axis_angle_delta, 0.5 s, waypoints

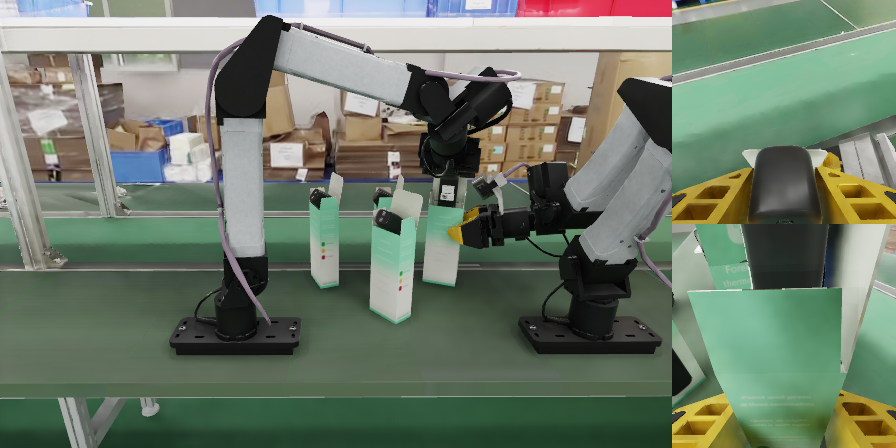R 206 -114 119, 34 91 -23, 94 -35 -1, 39. L 203 -91 240, 81 -28 -52, -33 -94 0, 34. Camera -581 126 420, 94 0 -35, 0 -100 0

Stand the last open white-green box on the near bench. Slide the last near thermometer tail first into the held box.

right rotation: 0.10 0.11 0.99 0.1; gripper: 3.8
left position: 0.1 0.4 -2.8; rotation: 0.00 -0.28 0.96 1.0; gripper: 0.0
